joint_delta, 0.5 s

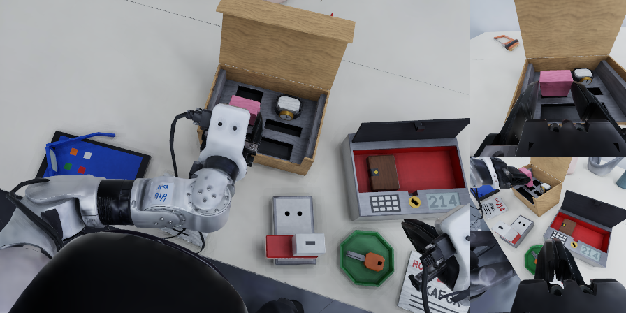R joints 5 -69 -26 -19 44 39 57, 248 -217 126, 48 62 -62, 77 -63 -3, 0. L joints -47 32 -59 -16 -64 10 77, 347 40 84, 94 5 -35, 5 -100 -1, 46. Camera 96 -36 669, 29 10 -95, 33 -94 0

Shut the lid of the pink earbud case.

R500499498500497492502500 L518486521517524507479454
